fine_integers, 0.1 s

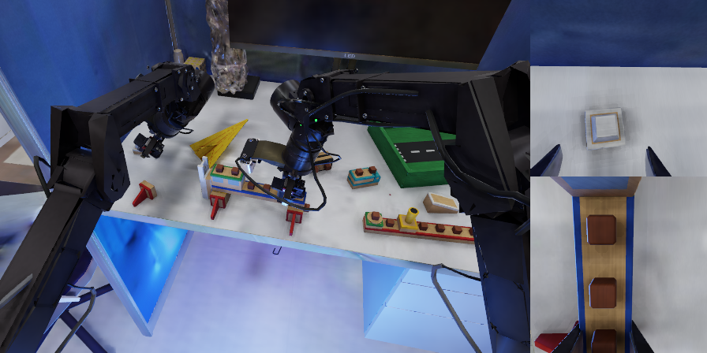R 387 -42 47, 6 22 -97, 97 -23 1, 31. L 554 270 41, 28 66 -70, 96 -26 14, 57. Camera -57 8 536, 71 -2 -71, 0 -100 3
38722,-4179,4735,-23434,-18580,-2827,3116,55420,26959,4095,-20234,-16425,-9648,5728

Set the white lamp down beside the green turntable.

38722,-4179,4735,-23434,-18580,-2827,0,55857,27835,3079,-20212,-16451,-9638,5812
